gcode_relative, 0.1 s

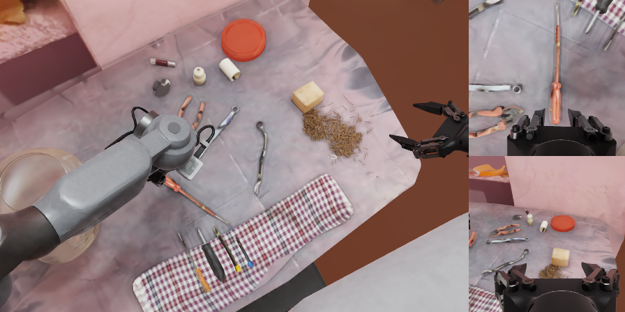R 301 -448 257, 75 33 -56, 40 -92 -1, 89. L 473 35 85, 13 7 -99, -48 88 0, 39. Camera 124 30 1110, 29 -15 -95, -45 -89 0

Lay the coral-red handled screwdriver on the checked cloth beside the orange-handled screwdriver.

T2 G91 G1 X1.3 Y1.2 Z-15.4 A0.0 B0.0 C0.0 S40.6
